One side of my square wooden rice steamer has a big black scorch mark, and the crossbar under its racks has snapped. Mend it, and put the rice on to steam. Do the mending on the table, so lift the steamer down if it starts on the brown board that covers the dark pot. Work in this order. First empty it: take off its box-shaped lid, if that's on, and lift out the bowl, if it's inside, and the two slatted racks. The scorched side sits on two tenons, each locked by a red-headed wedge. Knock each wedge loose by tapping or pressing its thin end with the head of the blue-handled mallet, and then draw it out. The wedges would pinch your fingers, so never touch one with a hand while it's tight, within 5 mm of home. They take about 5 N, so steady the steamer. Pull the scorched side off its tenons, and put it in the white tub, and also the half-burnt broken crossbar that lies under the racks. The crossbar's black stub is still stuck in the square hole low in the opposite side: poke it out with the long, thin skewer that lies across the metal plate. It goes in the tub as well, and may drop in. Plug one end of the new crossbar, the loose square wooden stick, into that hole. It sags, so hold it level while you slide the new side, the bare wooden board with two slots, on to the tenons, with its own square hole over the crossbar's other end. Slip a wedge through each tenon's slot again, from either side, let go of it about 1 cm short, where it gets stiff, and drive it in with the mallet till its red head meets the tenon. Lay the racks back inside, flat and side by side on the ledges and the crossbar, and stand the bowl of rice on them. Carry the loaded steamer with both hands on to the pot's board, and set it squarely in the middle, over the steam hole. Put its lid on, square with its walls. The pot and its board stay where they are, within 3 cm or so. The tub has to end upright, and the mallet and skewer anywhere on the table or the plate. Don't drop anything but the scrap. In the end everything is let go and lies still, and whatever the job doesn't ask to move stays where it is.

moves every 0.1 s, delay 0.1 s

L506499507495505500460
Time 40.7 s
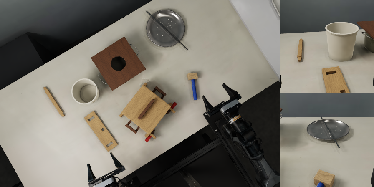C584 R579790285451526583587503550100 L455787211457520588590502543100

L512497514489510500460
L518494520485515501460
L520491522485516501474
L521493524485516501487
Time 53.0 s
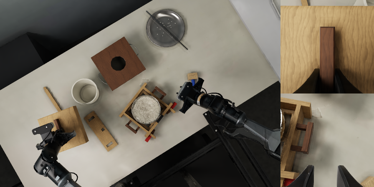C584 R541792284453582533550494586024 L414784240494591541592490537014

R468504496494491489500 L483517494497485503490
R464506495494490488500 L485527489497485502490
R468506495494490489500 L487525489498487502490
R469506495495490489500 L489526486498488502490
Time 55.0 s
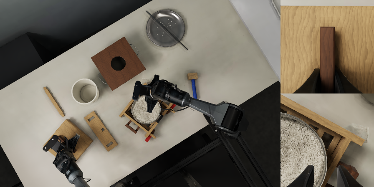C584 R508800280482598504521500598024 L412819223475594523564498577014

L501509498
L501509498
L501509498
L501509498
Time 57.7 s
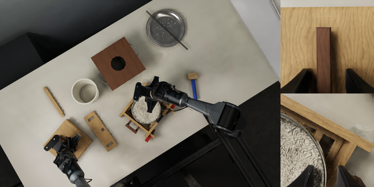C584 R508810280481598504520500598024 L412820224474594524565499576039

R501508500500500499476 L498484498
R501507500500500500476 L496480501
R501506501500500500490 L495480502
R501507502500501499494 L495482502
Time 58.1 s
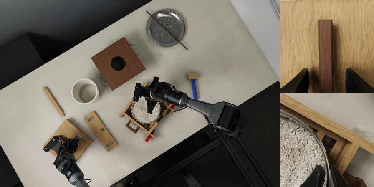C584 R508811280480598504519500598007 L413817222477595522565499576039

R501507502500501499494 L496483501
R501507502500501500494 L496485501
R501506502 L495488501
R501506502 L495491502
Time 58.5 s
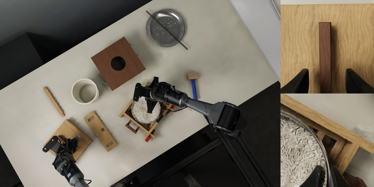C584 R508811280480598504519500598007 L414814222477595522565499576039

R501507502 L495492502
R501507502 L495492502
R501503502 L495492502
R501501502 L495492502
R501500502 L495492502
R501500502 L496494501
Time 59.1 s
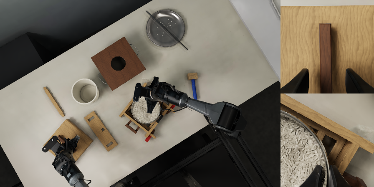C584 R508811280480598504519500598007 L413813222477595522565499576039

R501501502 L497497500
R501501502
R501501502
R501501502
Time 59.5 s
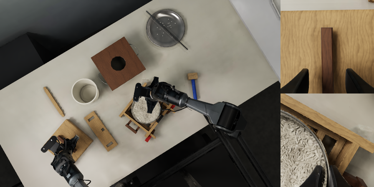C584 R508811280481598504519500598007 L412812222476594523566499575039

R501501502
R501501502
R501501502
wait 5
R498491502495499501494
R496481502491496502494
R495471502493496504494
R494462501497498506494
R498455500500501508495
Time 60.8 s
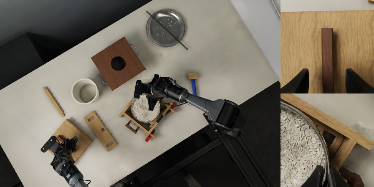C584 R509809281483598497517506598006 L412812222476594523566499575039

R502449499501504509495
R513452504501509509495
R522459508500513508495
R524468508499513506495
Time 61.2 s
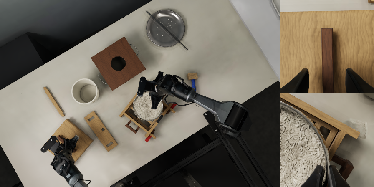C584 R513799283478598499522506597006 L412812222476594523566499575039

R526478512499513504495
R527483516499513504495
R523485517499511504495
R522486521500511504495
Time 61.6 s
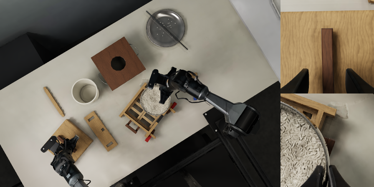C584 R524795289478598501536507593006 L412812222476594523566499575039

R522487523500510504495
R519488520500509504495
R520488522500509505495
R521488523501509505495
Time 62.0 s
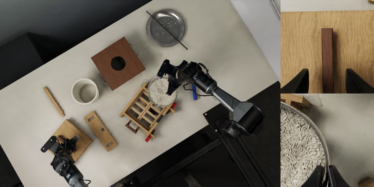C584 R533796297479598503548507588006 L412812222476594523566499575039

R518487520501508505495
R519486521502509505495
R521485523502510505495
R519486520502509506495
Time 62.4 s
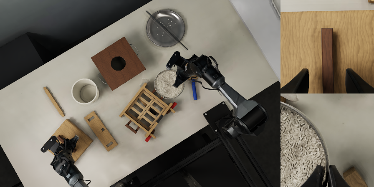C584 R543796305480598505557507582006 L412812222476594523566499575039

R521487521503510505495
R522489521503511505495
R519489520503511505495
R520492523504511505495
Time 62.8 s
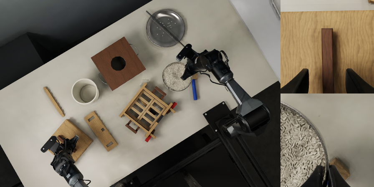C584 R553796312481598507567508574006 L412812222476594523566499575039

R521494524504511505495
R518495523504510504495
R520498523503510503495
R522502524502510503495
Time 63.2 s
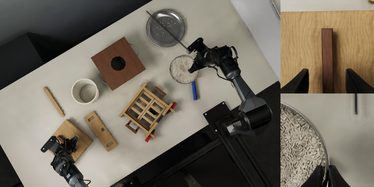C584 R562798319481598511576507565006 L412812222476594523566499575039

R520502522502509503495
R522501523502509502495
R524500524502510502495
R521499522502509502495
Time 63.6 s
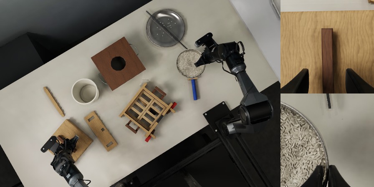C584 R572802325483598511583508555006 L412812222476594523566499575039

R524496525504510502495
R526495528505511502495
R523493527505510502495
R525496528505510502495
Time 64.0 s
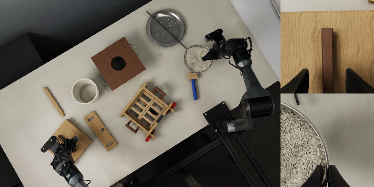C584 R583805330485598511589509544006 L412812222476594523566499575039

R526498528504511502495
R522498526505510502495
R521503527505510501495
R519505526504510501495
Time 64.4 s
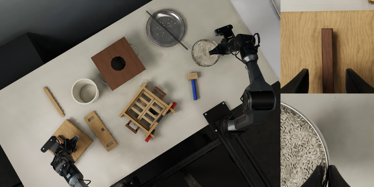C584 R592810336487598512594509534006 L412812222476594523566499575039

R518506526504510501495
R511500520504507501495
R505499517505505501495
R501500515505503501495
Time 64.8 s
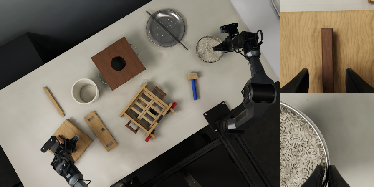C584 R599816340489599512596508525006 L412812222476594523566499575039

R500501515505503501495
R499499513505503501495
R498498509504502502495
R497499506504502502495
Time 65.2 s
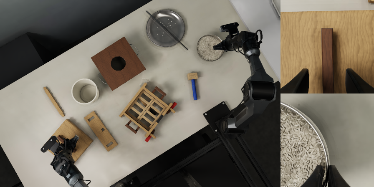C584 R600818343489598514597507524006 L412812222476594523566499575039

R496501504503502502495
R496503502503501501495
R496505501
R496506500
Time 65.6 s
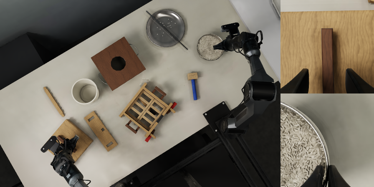C584 R600819343489598516597508522006 L412812222476594523566499575039

R496506501
R496506501
R496506501
R496506501
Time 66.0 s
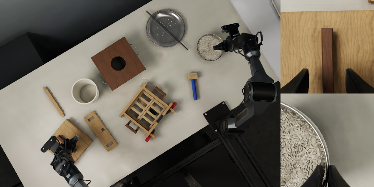C584 R600819343489598517597507522006 L412812222476594523566499575039

R496506501
R496506501
R496505501
R496505501
R496505501
R496505501
R496505501
R496505501
R496505501
R496505501500500501519
R496505501500500501519
R496505501499500501513
R496503499
R496502498
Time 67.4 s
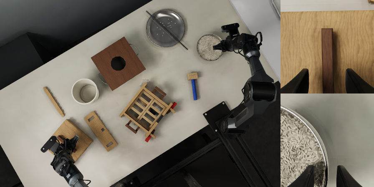C584 R600820343489598519597507521024 L412812222476594523566499575039

R496502498
R496502498
R494483497
R492463496
R479461492498496500500
R468466489499494499500
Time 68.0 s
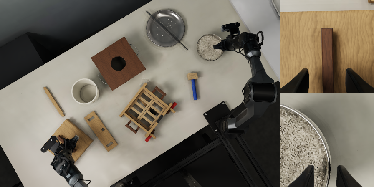C584 R599815343488598517597509521024 L412812222476594523566499575039

R460476486499491499500
R470484489500493499500
R470488488499494499500
R467491486499494498500
